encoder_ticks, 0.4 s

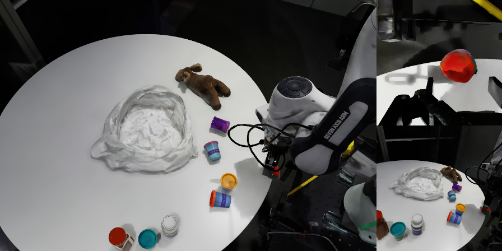R joints 3 5 -3 -170 0 171 -5, 282 3 58, -11 0 -99, -9 100 1, 74. Camera 304 468 866, 28 -47 -84, -86 -51 0
2087,2106,2016,110,2048,3991,1989,74

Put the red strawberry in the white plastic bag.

2073,2225,2039,131,2062,4081,1983,74
